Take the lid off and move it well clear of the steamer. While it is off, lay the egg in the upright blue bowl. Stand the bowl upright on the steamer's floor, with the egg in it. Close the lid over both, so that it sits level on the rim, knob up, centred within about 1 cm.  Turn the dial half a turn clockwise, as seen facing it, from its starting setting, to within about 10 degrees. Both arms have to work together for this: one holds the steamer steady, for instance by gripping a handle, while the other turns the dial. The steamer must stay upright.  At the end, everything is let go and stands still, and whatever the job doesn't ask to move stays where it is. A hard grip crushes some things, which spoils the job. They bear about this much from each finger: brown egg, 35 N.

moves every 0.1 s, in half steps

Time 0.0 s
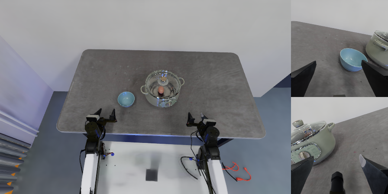C559 R575718349484524596593536507088 L442716355519521596596477486088

R483484519494494494500 L508494508494504506491
R468468538487490489500 L517490517489510513491
R474454535496492490500 L513484517495508512495
R474452539497492488500 L513480517495508514500
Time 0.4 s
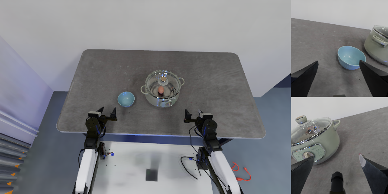C559 R570714354479533592595531510088 L445715357523529593597480483080

R468456542489490486500 L517482519491510516500
R460450550489488484500 L521480523489512519500
R474464535493492488500 L513488517493510514500
R474472533489490488500 L513488517493510514500
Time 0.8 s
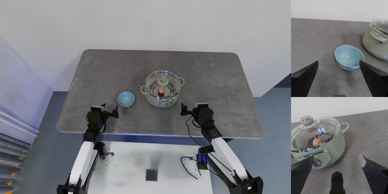C559 R564707362476542588596523515088 L448712361525537589597488478080

R466468540485488487500 L519488519489512515500
R456460548485486485500 L523484523487514517500
R469478531487490487500 L515492515489510515500
R472478533487490487492 L513494515489508515500
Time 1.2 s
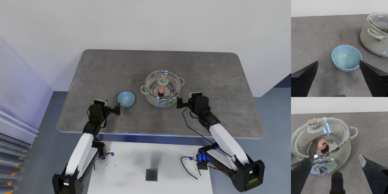C559 R557701370473551581596517521087 L451710365528546584596494471080

R464478544483490485492 L517492517487510517500
R456472552483486485495 L521488521485512519500
R470484533487490489500 L515494513489510515500
R467490532485490489500 L513494513489510515500
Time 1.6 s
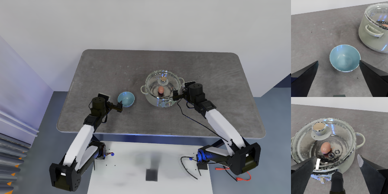C559 R550697379472561575596511527081 L455707368529555578594500466080

R458488542483488485500 L517492519485512517500
R452486552483486483500 L523488523485514519500
R454492552481486483500 L523490523483516521500
R454494550481486483500 L525488523481518523500
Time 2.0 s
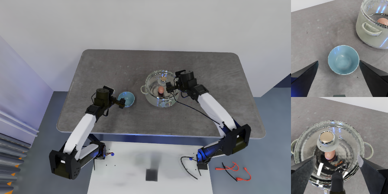C559 R541693389472570566594505535081 L459704373529566570590506457080

R462498540483488485500 L521490519483516521500
R466502534485488487500 L523492521479516521500
R469502531485490489500 L523490523477516523500
R477504521488492493500 L519494517483514519500
